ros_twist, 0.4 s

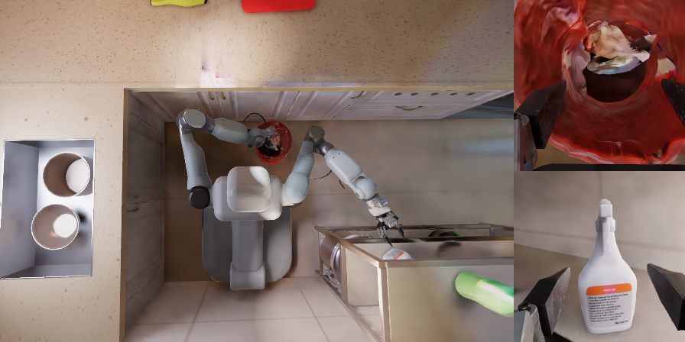R -237 -703 703, -87 -49 -4, -49 87 1, 68. L 343 -139 327, 17 -30 -94, -87 -50 0, 78. Camera 20 8 1942, 8 -4 -100, -3 -100 4

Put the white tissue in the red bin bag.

finished: true
